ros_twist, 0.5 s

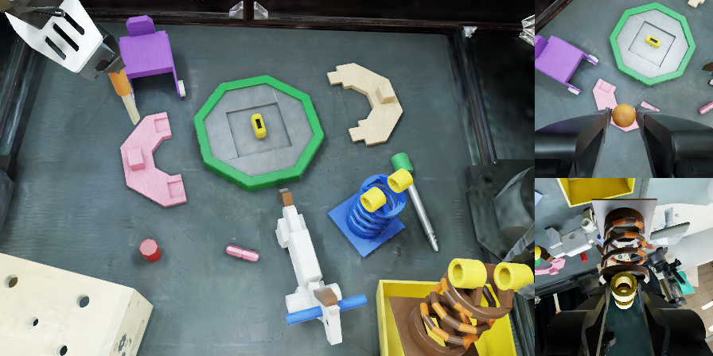R -151 -283 266, -25 75 -61, -94 -4 34, 28. L 100 160 271, 33 -36 -87, -72 -70 2, 19. Camera -261 -11 699, 44 -4 -90, 1 -100 5

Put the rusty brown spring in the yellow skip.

right_twist: {linear: {x: -0.029, y: -0.020, z: -0.048}, angular: {x: -0.19, y: -0.34, z: -0.06}}
right_gripper: {position: 0.000}
left_twist: {linear: {x: 0.000, y: 0.000, z: 0.000}, angular: {x: 0.00, y: 0.00, z: 0.00}}
left_gripper: {position: 0.000}
